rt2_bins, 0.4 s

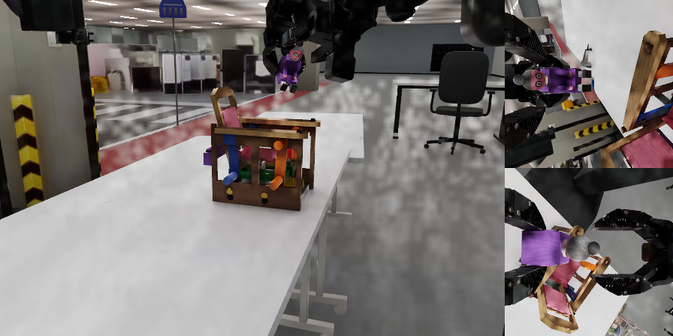R 396 -211 269, -24 64 -73, 82 54 20, 46. L 353 -154 315, 58 -72 -38, 81 54 22, 66. Camera 174 842 318, 27 -92 -27, -96 -28 0

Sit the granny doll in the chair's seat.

0 129 131 129 130 128 129 255 128 128 128 128 128 128 82
